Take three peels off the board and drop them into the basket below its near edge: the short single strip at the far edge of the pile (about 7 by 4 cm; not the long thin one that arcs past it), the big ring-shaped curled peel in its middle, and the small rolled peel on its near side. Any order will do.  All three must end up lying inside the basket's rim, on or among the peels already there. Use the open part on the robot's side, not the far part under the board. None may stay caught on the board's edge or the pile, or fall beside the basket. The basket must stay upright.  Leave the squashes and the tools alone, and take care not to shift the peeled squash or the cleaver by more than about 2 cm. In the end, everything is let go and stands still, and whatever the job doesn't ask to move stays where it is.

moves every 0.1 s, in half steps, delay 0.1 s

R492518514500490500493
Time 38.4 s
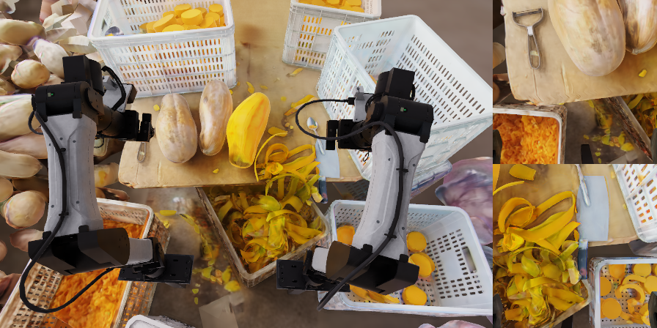C560 R563639346502588547600501495098 L427641353505590544600498494098

R484536527500480500493
R468574553498460499481
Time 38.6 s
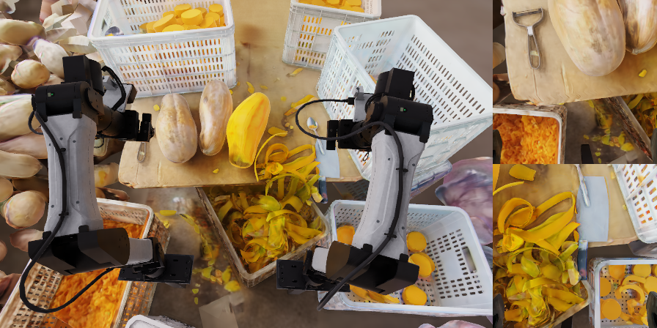C560 R564640346501589546600501496094 L427641353505590544600498494098

R451598578500440500485
R439614597502428501477
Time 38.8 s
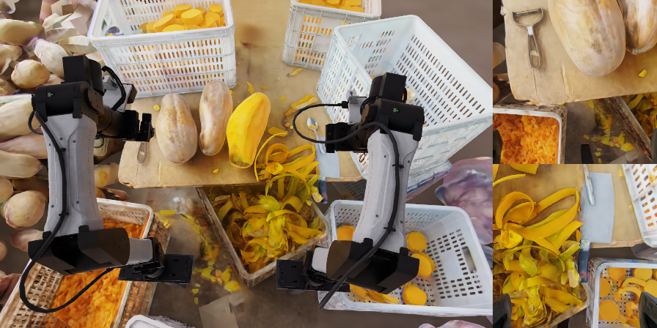C560 R562647349498590544600501504082 L427641353505590544600498494098

R437614607506422500484
R437608611510420501478
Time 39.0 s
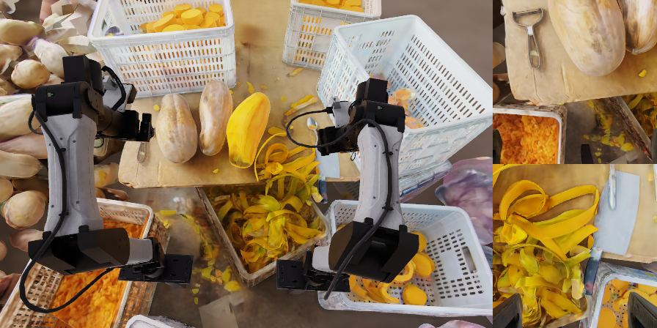C560 R558658355490591539598502521067 L427641353505590544600498494098

R436604611512418501486
R434606608512418501483
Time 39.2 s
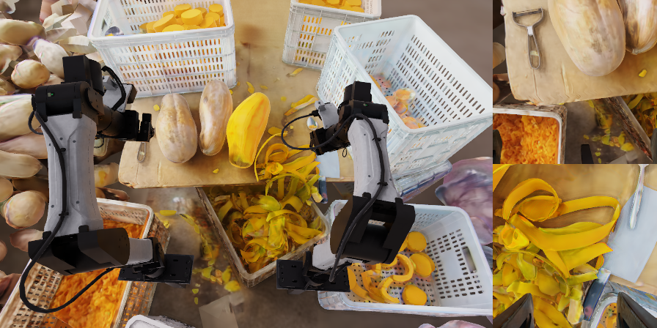C560 R554668363483592536592502538053 L427641353505590544600498494098

R432610601510418503490
R438596588510424503494
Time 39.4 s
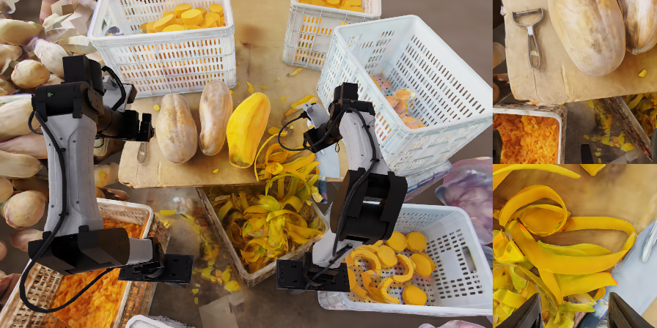C560 R550678371476592532583503555043 L427641353505590544600498494098

R444576580511432505500
R457540563513448506500
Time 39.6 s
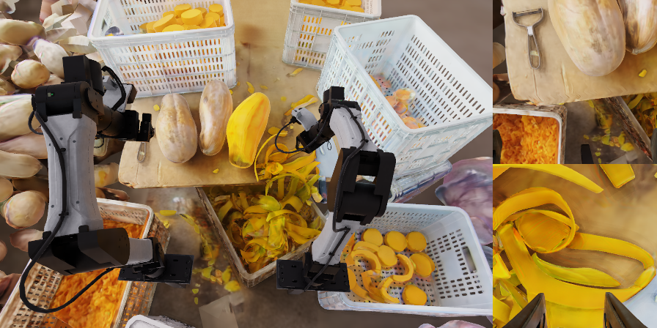C560 R546689377471592525572504569040 L427641353505590544600498494098

R462520545513460506500
R473504523509474507500
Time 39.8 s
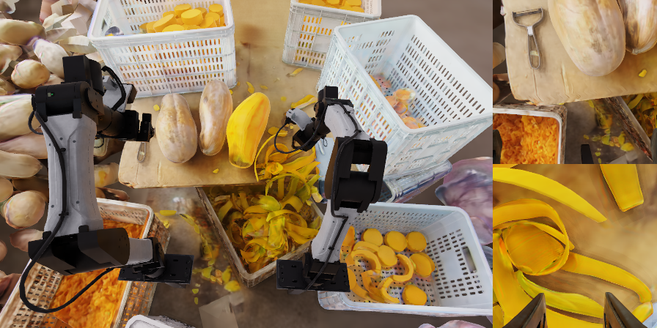C560 R544693382468591524563502577040 L427641353505590544600498494098

R477498508505482505500
R483496501500490506500
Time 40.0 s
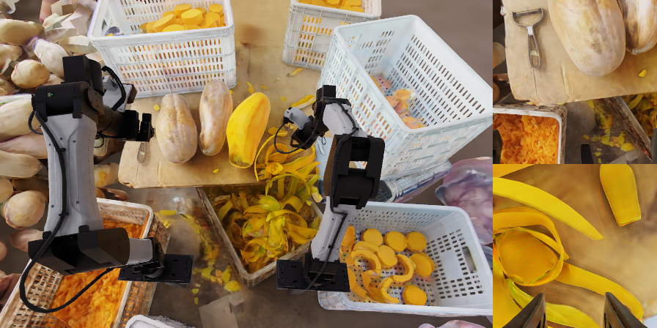C560 R543694384466591525559500581040 L427641353505590544600498494098

R484496500498492506500
R484496500498494508500
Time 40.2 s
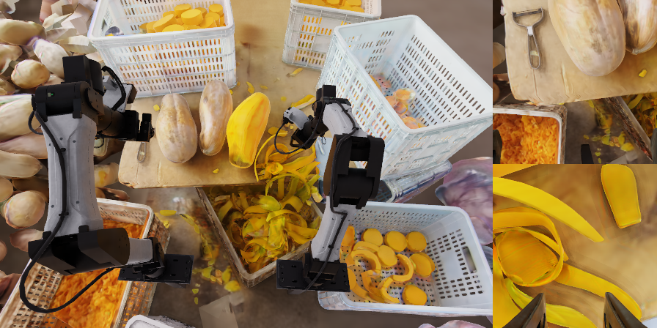C560 R543694385466591525558499581040 L427641353505590544600498494098

R484498500498494508500
R485500496496496505500
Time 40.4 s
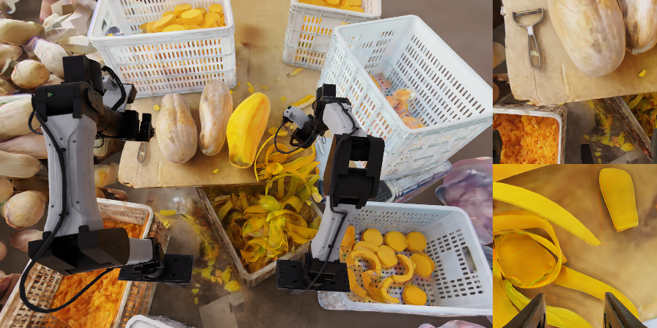C560 R542693385465590526557498582040 L427641353505590544600498494098

R490502493496498505500
R494500492
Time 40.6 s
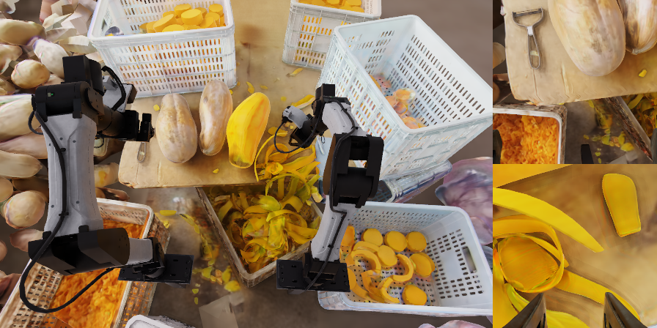C560 R541693385464590525556500583040 L427641353505590544600498494098

R499500496
R501500496
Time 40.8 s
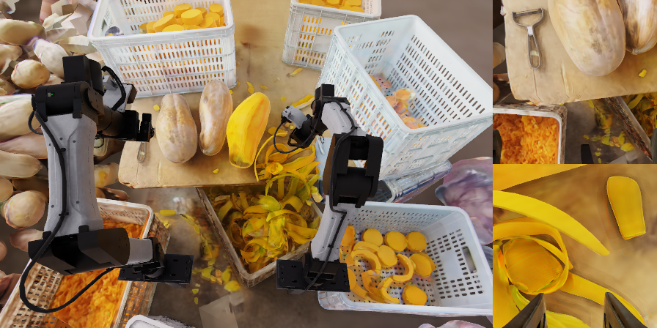C560 R540693385463589524556501583040 L427641353505590544600498494098

hold
hold
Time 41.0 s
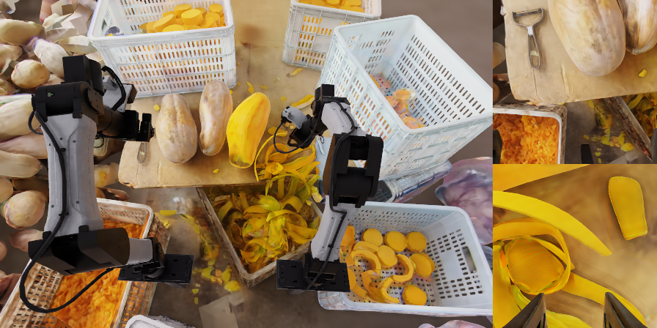C560 R540693385462589524556501583040 L427641353505590544600498494098

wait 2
R495518503
R486534504
R474560509
R463582514
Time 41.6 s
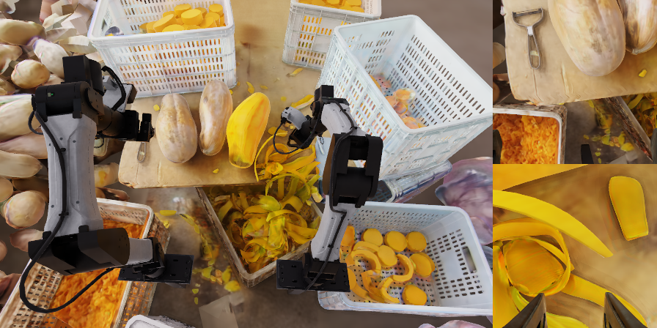C560 R540695385462589524555501583040 L427641353505590544600498494098

R464582519
R471570521
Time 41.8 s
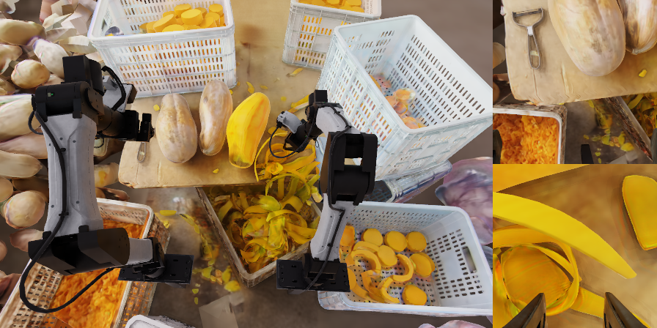C560 R536701385461590522554503584040 L427641353505590544600498494098

R485544523505506497500
R494528521505506495500
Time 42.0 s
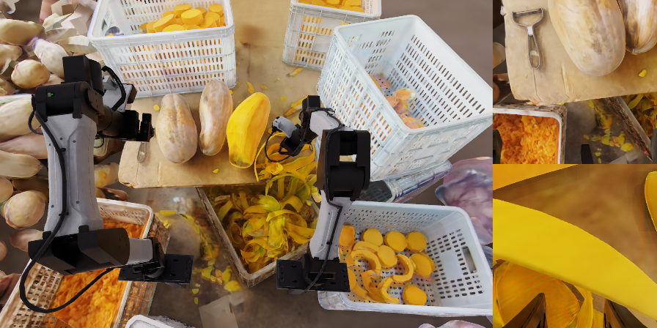C560 R533706385461590521554504584040 L427641353505590544600498494098

R500516516504506495495
R502516509501504496495
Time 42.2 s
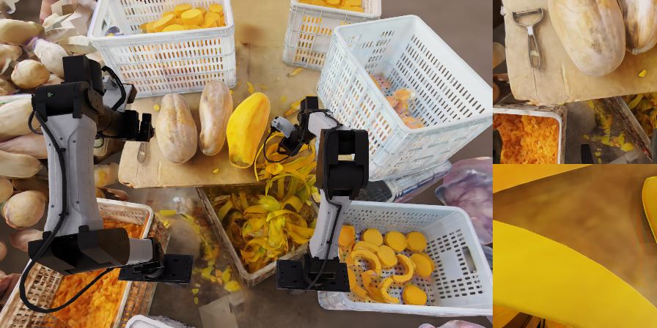C560 R533707386461589522554503584039 L427641353505590544600498494098

R503514505499504496492
R503514503499504496492
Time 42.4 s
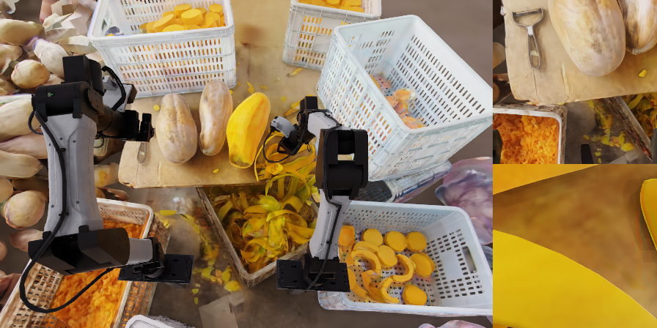C560 R533708387461589523554502584034 L427641353505590544600498494098

R503512503499504496492
R503512503501504496492
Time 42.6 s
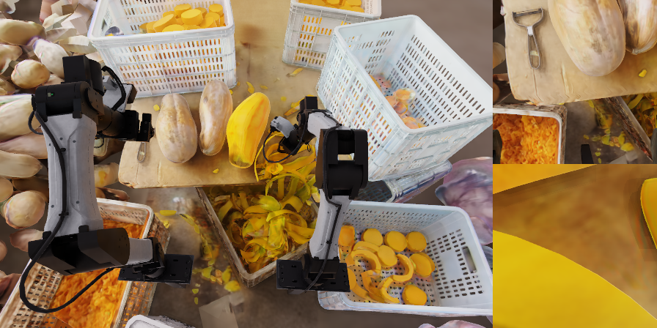C560 R533708387461589523555502584028 L427641353505590544600498494098

R503512503499504496492
R502510501499502498492
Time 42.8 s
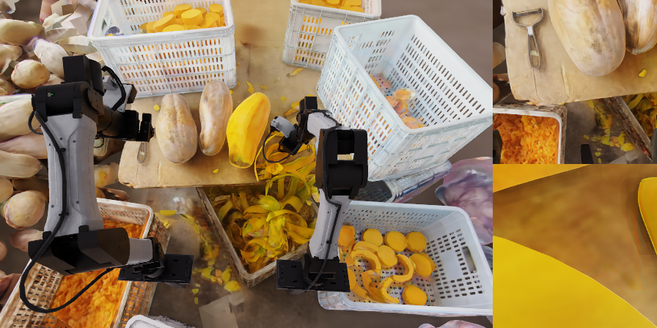C560 R533708387462590523555502583022 L427641353505590544600498494098

R502506499498502499492
R502502501500500500492
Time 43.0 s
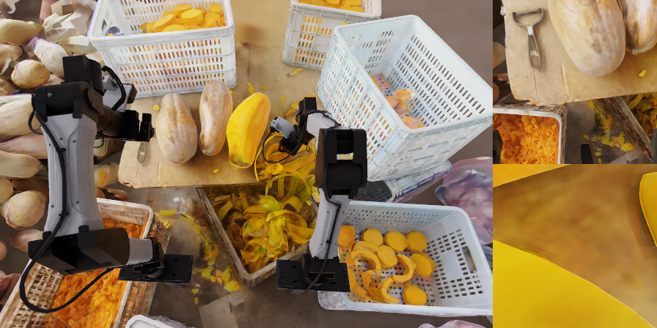C560 R533709387463590523556502583016 L427641353505590544600498494098

R500498500502500501494
R500498500502500501495
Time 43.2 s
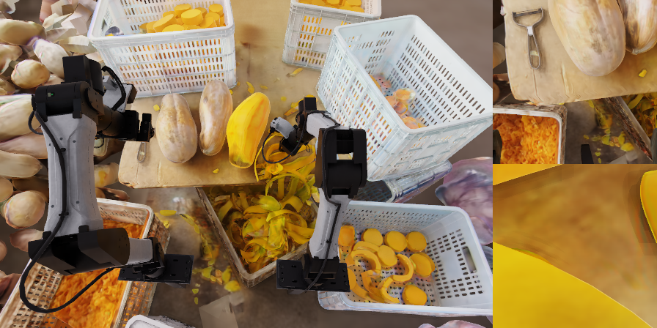C560 R533710387463590523556502583010 L427641353505590544600498494098

R500498500500500500495
R501496498500500500495
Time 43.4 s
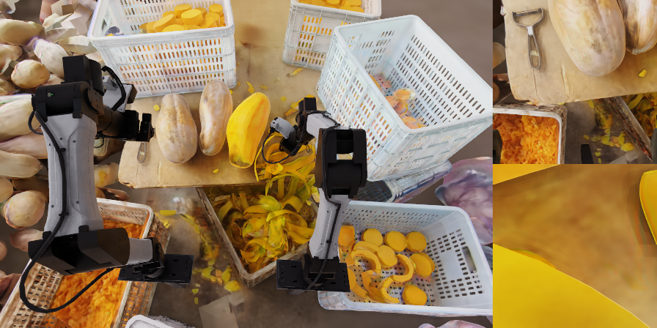C560 R533710387463590523556502583007 L427641353505590544600498494098

R501496498500500500495
R500496500500500500495
R501496498500500500506
hold
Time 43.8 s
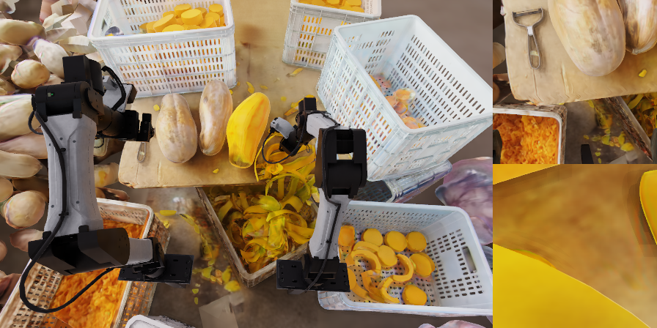C560 R533710387463590523556502583007 L427641353505590544600498494098

hold
hold
